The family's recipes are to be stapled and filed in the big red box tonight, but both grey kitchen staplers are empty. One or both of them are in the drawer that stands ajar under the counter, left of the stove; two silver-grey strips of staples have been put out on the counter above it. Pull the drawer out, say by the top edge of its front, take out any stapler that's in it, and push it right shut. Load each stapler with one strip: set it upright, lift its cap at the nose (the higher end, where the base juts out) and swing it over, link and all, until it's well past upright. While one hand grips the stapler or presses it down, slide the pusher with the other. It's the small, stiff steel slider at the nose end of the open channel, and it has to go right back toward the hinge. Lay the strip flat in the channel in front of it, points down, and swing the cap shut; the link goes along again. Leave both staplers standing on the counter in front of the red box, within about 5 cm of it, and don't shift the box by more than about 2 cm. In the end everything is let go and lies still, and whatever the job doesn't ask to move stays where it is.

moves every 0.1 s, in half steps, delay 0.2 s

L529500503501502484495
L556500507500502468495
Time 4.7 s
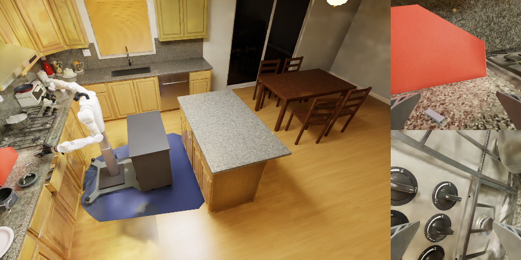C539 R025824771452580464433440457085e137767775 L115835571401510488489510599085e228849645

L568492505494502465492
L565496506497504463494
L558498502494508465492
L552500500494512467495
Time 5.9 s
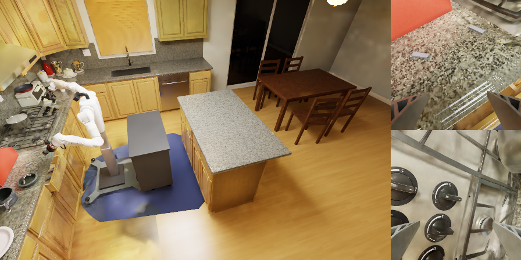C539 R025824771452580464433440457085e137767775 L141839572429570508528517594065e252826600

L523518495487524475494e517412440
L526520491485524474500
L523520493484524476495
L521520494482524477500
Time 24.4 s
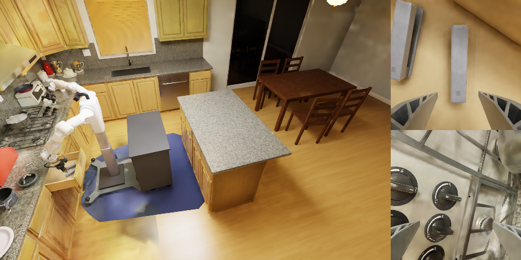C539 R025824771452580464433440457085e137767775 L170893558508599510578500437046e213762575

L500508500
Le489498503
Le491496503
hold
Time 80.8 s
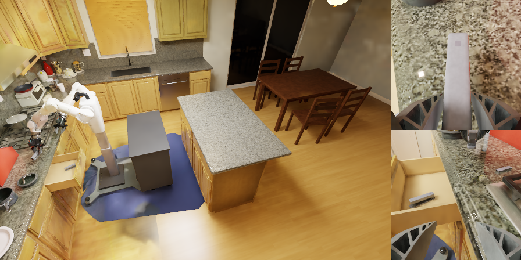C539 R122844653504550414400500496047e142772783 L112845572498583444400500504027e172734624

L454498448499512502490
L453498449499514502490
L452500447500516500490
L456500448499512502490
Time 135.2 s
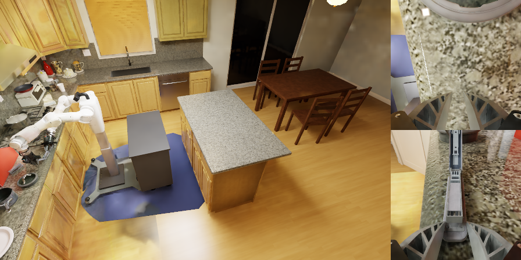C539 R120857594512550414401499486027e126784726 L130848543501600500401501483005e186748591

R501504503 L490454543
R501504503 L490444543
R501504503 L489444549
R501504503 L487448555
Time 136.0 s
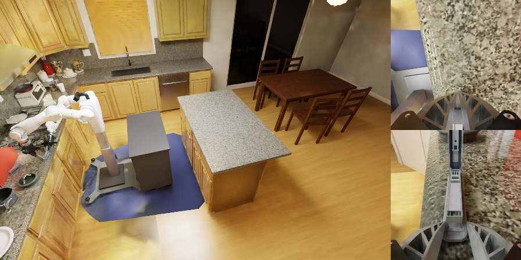C539 R120857594512550414401499486027e126784726 L127833558500600499402500483004e190736597

R501504503 L487494567
R501504503 L486508571
R501504503 L488512570
R501504503501500498514 L490524564
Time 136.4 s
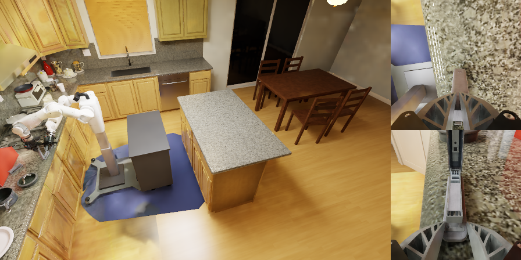C539 R120857594512550414401499486027e126784726 L124831573500600499402499482004e191730602

R501504503501500498514 L489536562
R501504503500500500511 L492538558
R501494530500498500511 L494544546
R496482558501500498509 L495550536
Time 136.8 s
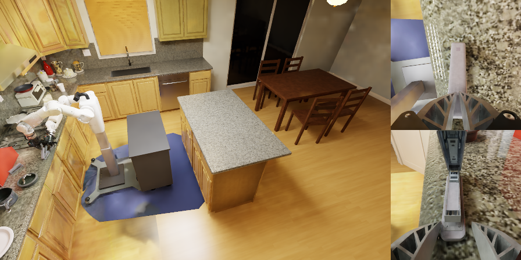C539 R120857594512550414401499486039e126783728 L122837584499600499402499483004e189729606

R484478562500502500505 L499548529
R483472562 L501536517
R490470564496504501500 L500528506
R491472560496506501500 L501524503
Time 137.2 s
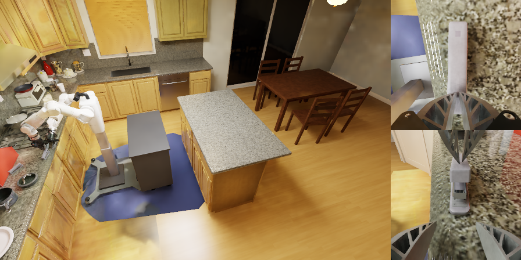C539 R121855606513552415401500485048e125781737 L122846589499600500401499483004e186731607

R493474563497506501500 L501508503490502497508
R496472566497506501500 L502492501480502496508
R493474561498506499500 L501488504480502496505
R493476561498506499500 L499488504480502496510
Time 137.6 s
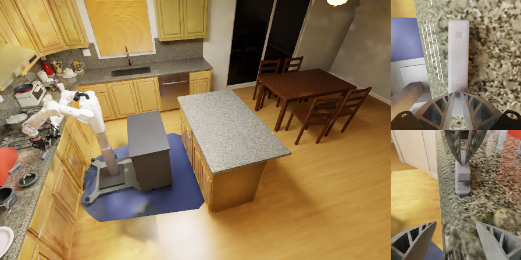C539 R121852619511551415401500488048e126777750 L122848589501600493401500483011e184731609

R496474566497506501500 L499492504478502497509
R495476561497506501500 L496494505480502498505
R493474561496506501500 L498496506478502495509
R495474563496506501500 L499496504478502495509
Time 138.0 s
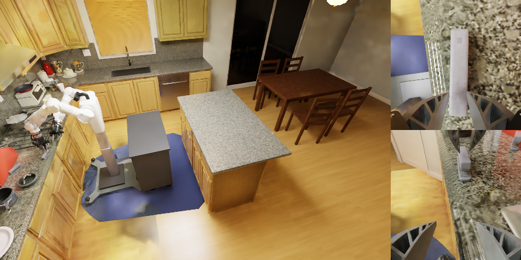C539 R122850632508552415400501491048e130774763 L122846588504598478402500483020e181728617

R494474559497506501500 L500500506480504496505
R492478533 L501502504488502498500
R494480525 L500502506492502498509
R500484527 L499500502490500497509
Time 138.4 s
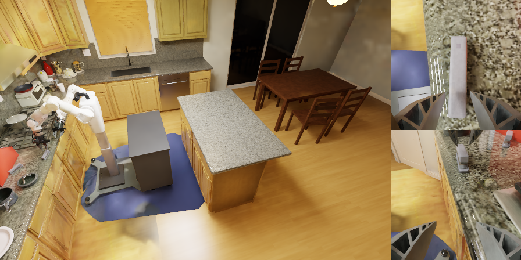C539 R122847643506551414400501494048e135773774 L122845589505594465401499483029e178727624

R497484529497504501500 L501500504490502497505
R495484523 L498500506492502499500
R495484517 L499502504494502500500
R496486513 L499502504494502498500
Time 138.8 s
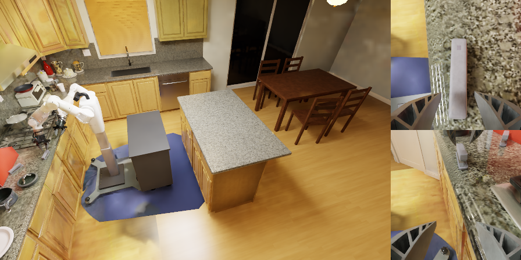C539 R123846648505551414400501494048e138772778 L122844588507591460401500483037e176728627

R497486510
R497488510 L501500504496500499500
R497488510497502501500 L499500502496500499500
R496488507 L499502504
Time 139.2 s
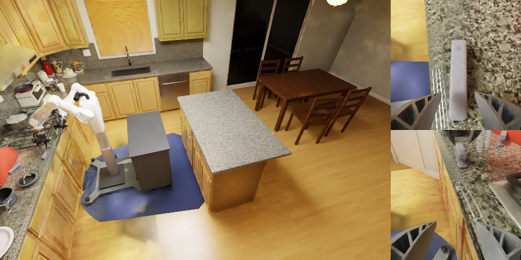C539 R122845652505551414400501495048e141772782 L122844588507590456401499483037e175728629

R496488501 L499498504484502497509
R497490497 L499496502472502495509
R497490497 L499502508483502495505
R497490497 L503504505
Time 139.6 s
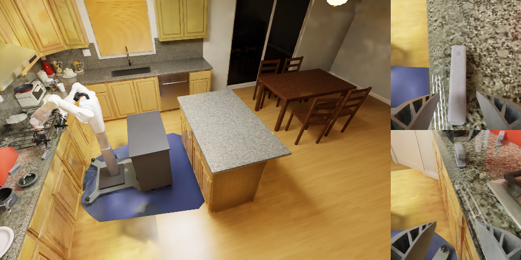C539 R122845653504551414400501496048e142772783 L121843588508584447401499483046e174729632

R497490497
R499492497
R499496497
hold
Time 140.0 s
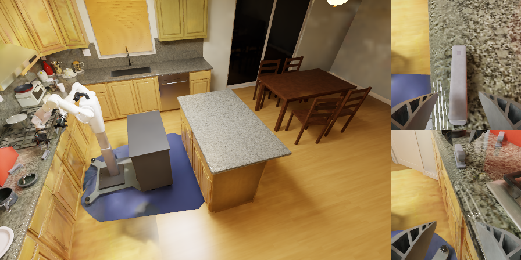C539 R122844653504551414400500496048e142772783 L122844589509583445401500483046e172730636

hold
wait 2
L502530494
L501558490500502500500
L504546493
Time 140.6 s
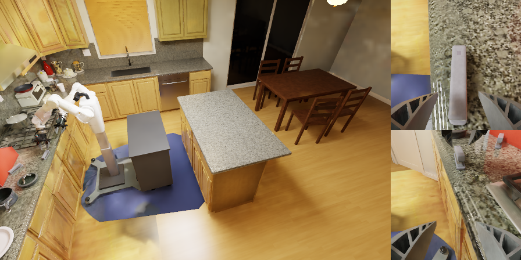C539 R122844653504551414400500496048e142772783 L121846588509583445401500484046e171731635

L504534487
L503538478
L506532481
L502516488
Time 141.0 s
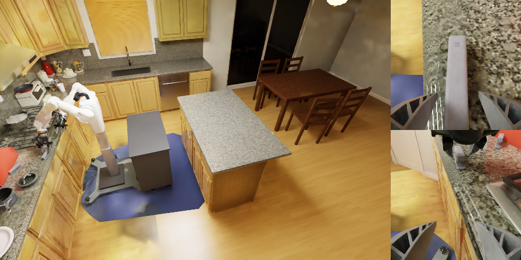C539 R122844653504551414400500496048e142772783 L122855586509583445401500484046e168735633

L497504495499500502460
L499502497499500502460
L500500500500500500469
L500500500500500500474
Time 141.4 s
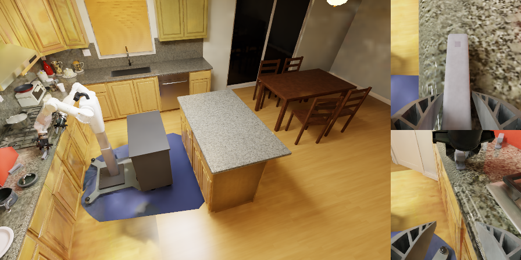C539 R122844653504551414400500496048e142772783 L122857584509583445401500484030e167737632

L500500500500500500474
L500500500500500500474
L500482500
L500462500
L496440499
L496430499
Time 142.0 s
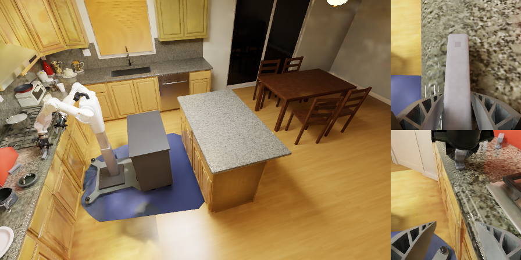C539 R122844653504551414400500496048e142772783 L123854584509583445401500484027e168735632

L496454499
L496482499
hold
hold
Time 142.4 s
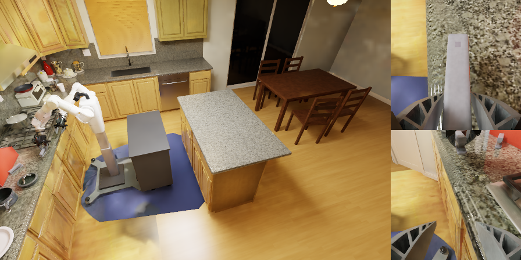C539 R122844653504551414400500496048e142772783 L122845584509583445401500484027e172731634

hold
L470498490500510500490
L441498481500518500490
L435498475499520502490
L435500475500520500490
L433500474500520500490
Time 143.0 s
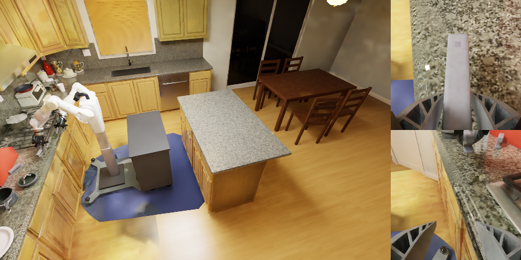C539 R122844653504551414400500496048e142772783 L115845582504583444400500493027e170733633

L435498475499518502490
L435500475499518502490
L431500474499520502490
L435500475497518501490
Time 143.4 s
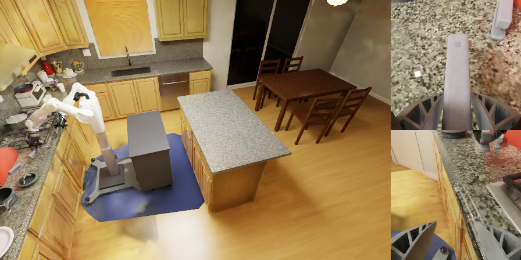C539 R122844653504551414400500496048e142772783 L100845578495583445400500510027e166739631

L435500475498518499490
L432500476500520500490
L437500474499516502490
L441516473499510502490
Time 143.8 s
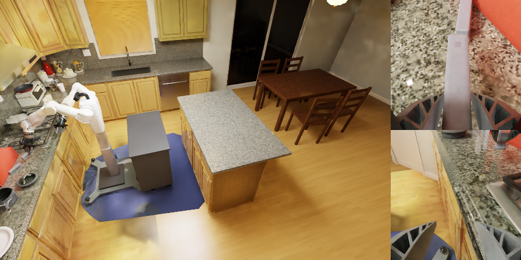C539 R122844653504551414400500496048e142772783 L088845574488583446403501523027e162745629

L443534474499508502490
L466528481
L471532480
L462542475
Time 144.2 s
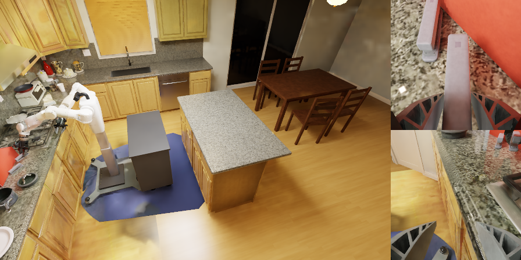C539 R122844653504551414400500496048e142772783 L076850570483583447405500531027e158759627

L474536481
L489522488
L492510493
L497508495500500500515
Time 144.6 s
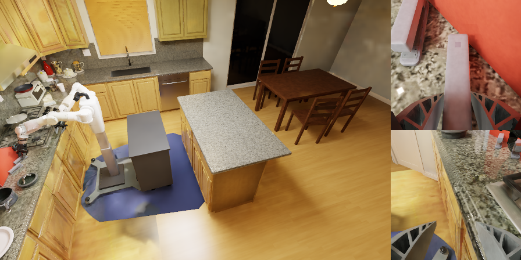C539 R122844653504551414400500496048e142772783 L071856567482583447405500531027e155772625

L499502496500500500515
L499500496500498500513
L503504497
L503504499
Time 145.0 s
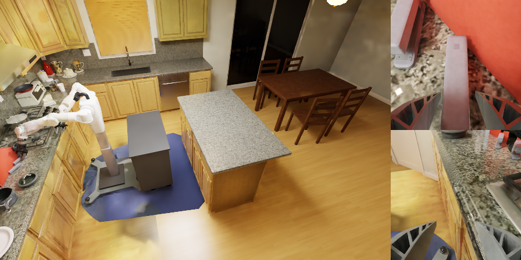C539 R122844653504551414400500496048e142772783 L070856566482583446405500531041e155775625

hold
hold
L505458516
L511416533
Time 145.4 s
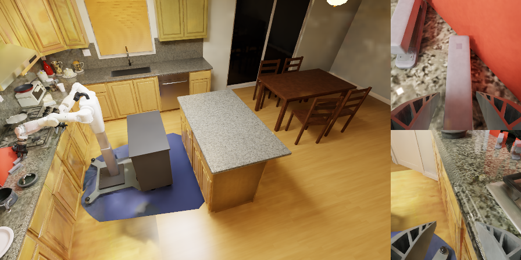C539 R122844653504551414400500496048e142772783 L070857566483583447405500531041e155774625

L518392541499502502505
L533400540500502500505
L551410537
L559412538
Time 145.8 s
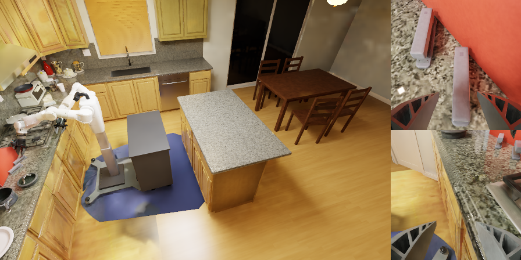C539 R122844653504551414400500496048e142772783 L074841571483583446405500530044e158756628

L538448525
L510482509
L501504503
L501504503
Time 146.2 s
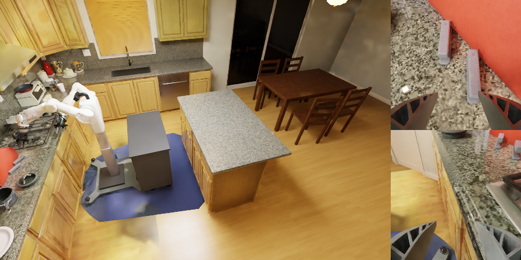C539 R122844653504551414400500496048e142772783 L082827577482583447405500531046e166739631

hold
hold
hold
hold
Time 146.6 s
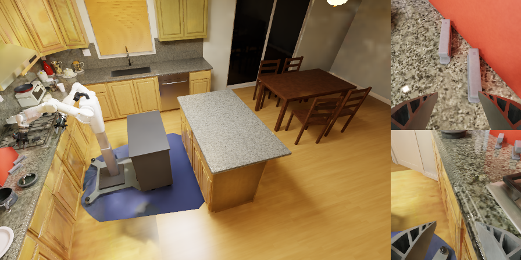C539 R122844653504551414400500496048e142772783 L082828577483583447405500531046e166739631

hold
hold
hold
hold
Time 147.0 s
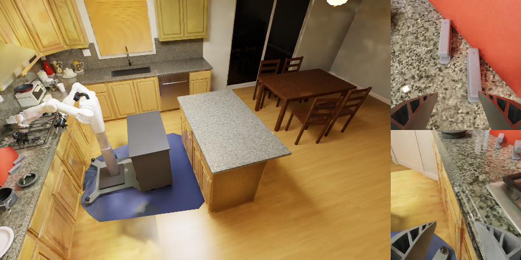C539 R122844653504551414400500496048e142772783 L082828577483583447405500531046e166739631

hold
hold
hold
hold
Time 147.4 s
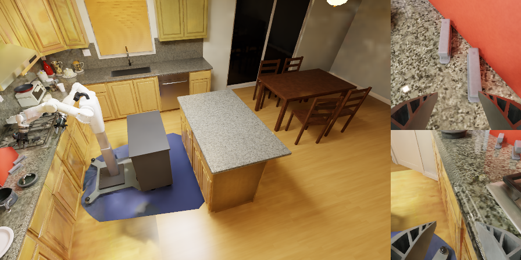C539 R122844653504551414400500496048e142772783 L082828577483583447405500531046e166739631

done
